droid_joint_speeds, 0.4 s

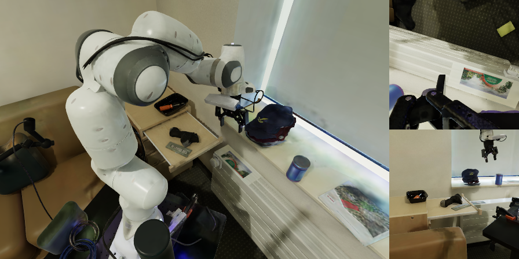R joints -12 -5 -7 -131 -14 119 5, 428 -195 289, -19 -15 -97, 29 94 -20, 88. Camera -252 -319 938, 66 29 -70, 40 -92 0

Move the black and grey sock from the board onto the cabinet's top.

[0.45, 0.38, -0.13, 0.11, 0.46, 0.21, 0.83, 0.00]
